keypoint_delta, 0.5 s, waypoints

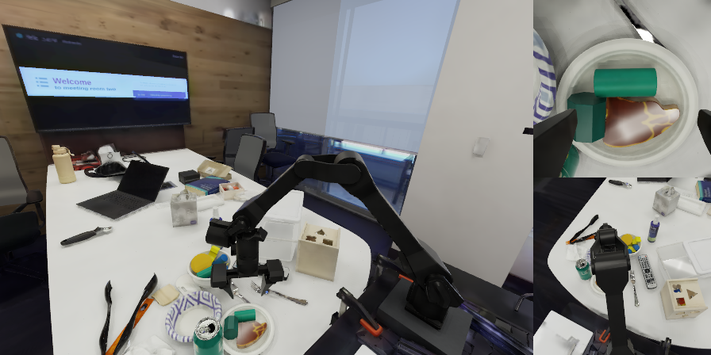R -34 511 473, 0 100 1, 99 0 15, 75. Camera 612, 1 34 94, 100 -4 0

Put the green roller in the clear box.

R493567501505499495495499497
